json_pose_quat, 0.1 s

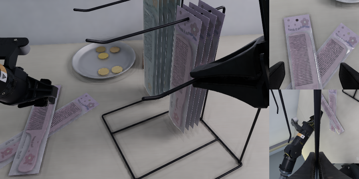R 197 -105 283, 43 78 -46, -43 -27 -86, 4. L 361 202 91, 52 -8 -85, -13 -99 1, 73. Camera 5 -34 450, 72 3 -69, 0 -100 -4
{"right": {"position": [0.197, -0.105, 0.283], "rotation": [0.516, -0.793, 0.316, -0.068], "gripper": 0.004}, "left": {"position": [0.361, 0.202, 0.091], "rotation": [0.024, 0.960, -0.063, 0.272], "gripper": 0.073}}

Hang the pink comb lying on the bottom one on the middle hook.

{"right": {"rotation": [0.516, -0.794, 0.316, -0.067], "gripper": 0.000}, "left": {"position": [0.358, 0.213, 0.078], "rotation": [0.007, 0.978, -0.027, 0.208], "gripper": 0.074}}
